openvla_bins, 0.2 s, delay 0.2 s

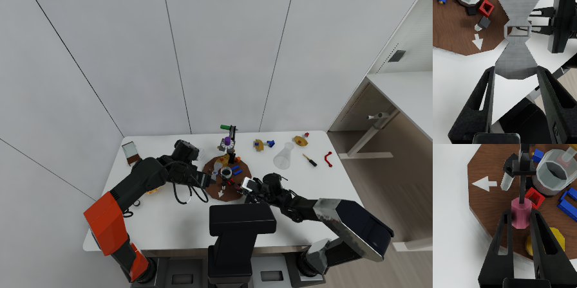R 96 185 784, -72 -6 70, 41 -84 35, 16. L -25 132 665, 60 28 75, 76 7 -64, 37. Camera 831, -2 -62 -79

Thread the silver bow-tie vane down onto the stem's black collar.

128 128 128 128 128 128 0 132 129 130 128 131 129 0
